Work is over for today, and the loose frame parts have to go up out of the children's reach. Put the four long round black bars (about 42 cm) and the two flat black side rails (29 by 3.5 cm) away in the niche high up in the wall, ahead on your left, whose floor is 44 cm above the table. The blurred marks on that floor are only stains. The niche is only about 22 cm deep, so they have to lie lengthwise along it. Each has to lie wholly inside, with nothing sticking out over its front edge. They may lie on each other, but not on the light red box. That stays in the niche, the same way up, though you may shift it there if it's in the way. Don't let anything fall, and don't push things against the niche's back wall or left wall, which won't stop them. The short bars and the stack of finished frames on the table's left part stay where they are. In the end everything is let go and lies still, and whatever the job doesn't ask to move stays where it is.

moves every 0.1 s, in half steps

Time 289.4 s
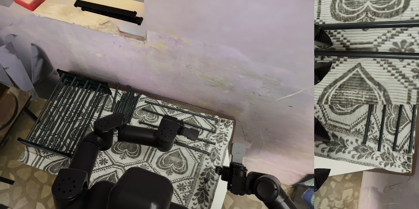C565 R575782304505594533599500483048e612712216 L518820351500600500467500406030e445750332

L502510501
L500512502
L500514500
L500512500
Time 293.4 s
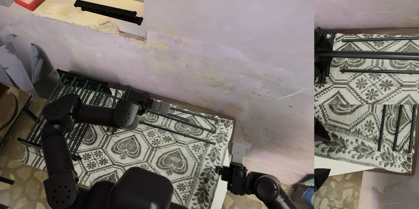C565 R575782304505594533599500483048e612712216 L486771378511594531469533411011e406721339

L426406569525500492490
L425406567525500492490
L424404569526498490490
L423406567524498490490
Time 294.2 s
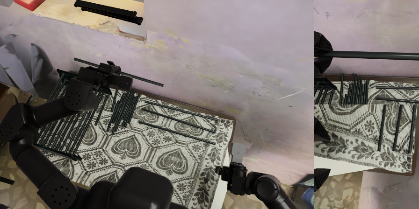C565 R575782304505594533599500483048e612712216 L455735405521577561474564428011e378714323

L418406571525498492490
L418408571522498491490
L424412577521496491490
L429416582519496492490
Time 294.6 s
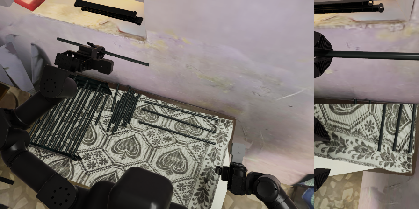C565 R575782304505594533599500483048e612712216 L440717420525565572478576439011e374712319

L443430591513498495490
L451438600511498495490
L470454608505498497490
L480466609e579490566
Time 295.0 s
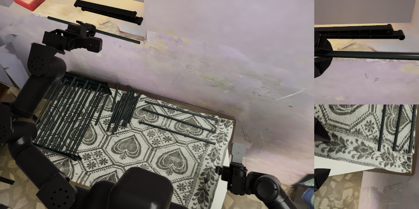C565 R575782304505594533599500483048e612712216 L433706440526560576480580444011e382709325

L500486607496498499490e601482571
L508502605492498500490
L511518584492496502490
L508530562494496499490
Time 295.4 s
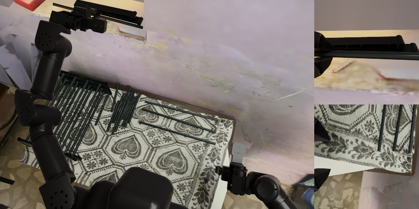C565 R575782304505594533599500483048e612712216 L436708459525563573479578440011e401704337

L502532534496498501514
L497528515498498500509
L497514505498498500507
L499510502
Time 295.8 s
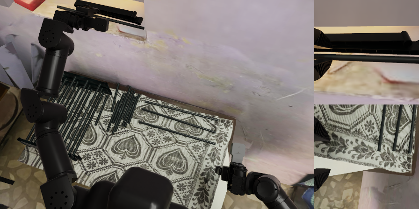C565 R575782304505594533599500483048e612712216 L436712462525564572480577439019e406703339

hold
hold
hold
hold
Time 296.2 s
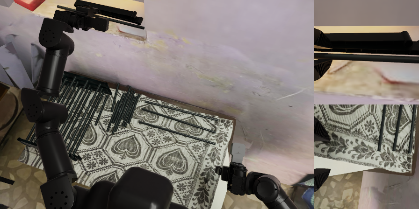C565 R575782304505594533599500483048e612712216 L436712462524565572480576439019e406703338

L498498490
L493494481
L490488455
L488486433502502500500
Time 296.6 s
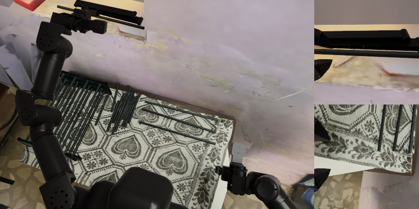C565 R575782304505594533599500483048e612712216 L433710456524565572480576438019e398706335

L496490402504506499500
L505498380504506499500
L519516370500506500500
L533530369497506503500
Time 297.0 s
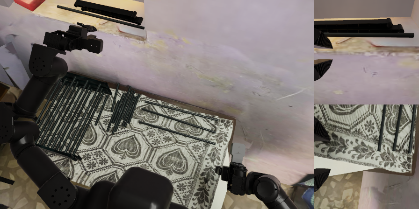C565 R575782304505594533599500483048e612712216 L434711433526564572480577439019e379712324

L550554381491504504500
L562568395487504505500
L575588415481504507500
L579598432479500509500e524532525
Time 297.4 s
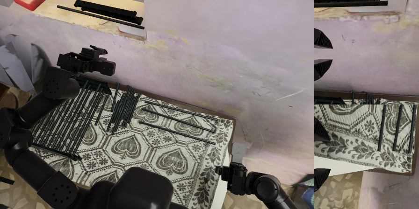C565 R575782304505594533599500483048e612712216 L446725414523572565477570432019e375715320

L584602439479500509500e540536538
L589602440477502505500
L583600442477502507500
L585602441477502507500
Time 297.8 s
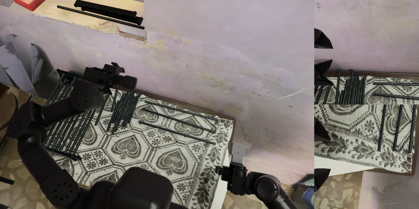C565 R575782304505594533599500483048e612712216 L463745402519582553474557422019e385721328

L583602442477500507505
L583602442478500509505
L583600442478500509505
L579598444477500507500
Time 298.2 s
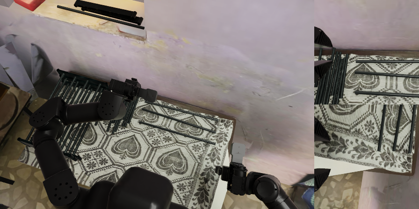C565 R575782304505594533599500483048e612712216 L480765390515591540471542414024e400726336

L578598447477498507500
L577600445477498507500
L577600443478500509500
L575600443478498509500e589526510
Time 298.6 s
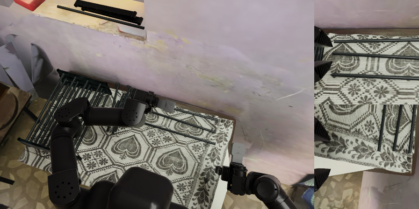C565 R575782304505594533599500483048e612712216 L496784379509596525470527409025e417733340

L577602443477498507500e593530503
L576598445479498507500
L572600446479498509500
L570600449479498509500
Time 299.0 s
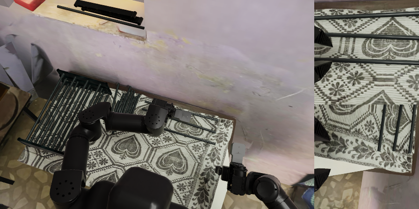C565 R575782304505594533599500483048e612712216 L512803369504599511469512406025e436740338

L553590463485498506505
L537580475488498503505
L521556485494498501500
L512536491
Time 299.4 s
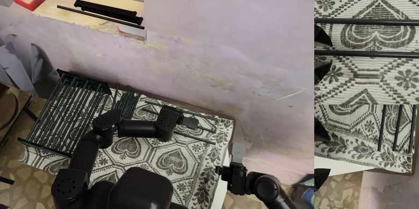C565 R575782304505594533599500483048e612712216 L519817364502600505470506405029e445747334

L503516497
L501506498
hold
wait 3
L501506504
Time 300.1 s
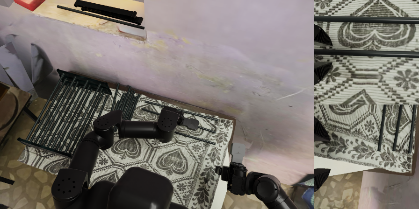C565 R575782304505594533599500483048e612712216 L519818364502600505470506405029e446748333

L501512506
L501524504498502500500
L500532502
L500530500
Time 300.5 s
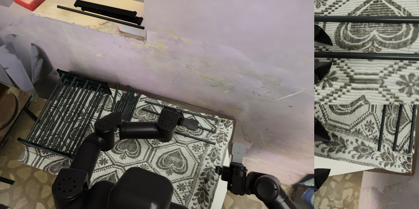C565 R575782304505594533599500483048e612712216 L519823365502600505469506405029e447750332

L500522498
L501510498500500500470
L500504498500500500470
L501500498498500500479
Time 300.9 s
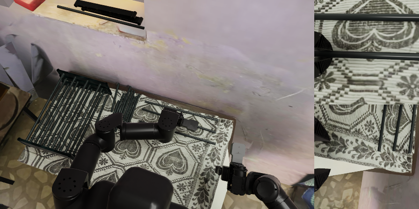C565 R575782304505594533599500483048e612712216 L520825365502600505469505405011e447751331

L500500498498500500489
L500500498500500500489
L500500498500500500489
hold
